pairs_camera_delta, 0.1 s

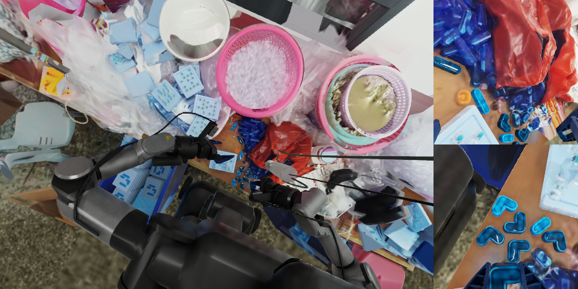R 164 190 905, -54 -4 84, -5 -100 -8, 23. L 35 22 849, 83 2 55, 47 52 -72, 101. Camera 993, 0 -6 -100

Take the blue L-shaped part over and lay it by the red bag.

R: position x=-3 y=+7 z=+11 rotation rx=-1.5 ry=+5.9 rz=-3.5 grip=-23 | L: position x=-12 y=-6 z=+5 rotation rx=+3.4 ry=-4.5 rz=-1.3 grip=+1
